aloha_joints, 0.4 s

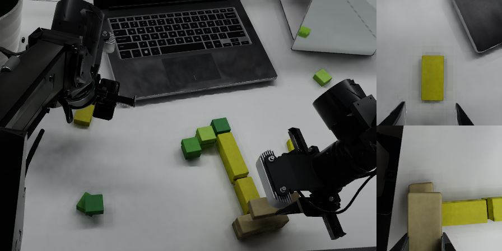R joints 29 98 71 -52 -22 -70, 274 -82 75, -7 41 -91, 98 18 1, 28. L joints -10 108 80 -35 0 2, 449 221 65, 41 -9 -91, -20 -98 0, 44. Camera -8 200 708, 54 -19 -82, -7 -98 19
[-0.177, 1.880, 1.400, -0.607, -0.004, 0.037, 0.50, 0.512, 1.718, 1.241, -0.905, -0.391, -1.227, 0.32]

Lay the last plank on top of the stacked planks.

[-0.177, 1.880, 1.400, -0.607, -0.004, 0.037, 0.49, 0.531, 1.740, 1.256, -0.932, -0.408, -1.295, 0.20]
